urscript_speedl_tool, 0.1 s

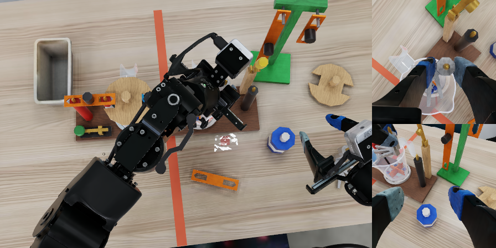R 218 624 150, -49 40 77, 84 0 53, 48. L 69 660 240, 44 77 45, 69 4 -73, 19. Camera 817, 0 97 25, 100 0 0

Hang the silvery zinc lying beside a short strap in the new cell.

speedl(in_tool([0.000, 0.000, 0.000, 0.00, 0.00, 0.00]), a=5) # right
rq_move(117) # right
speedl(in_tool([-0.022, 0.021, 0.022, -0.07, -0.04, -0.06]), a=5) # left
rq_move(255) # left
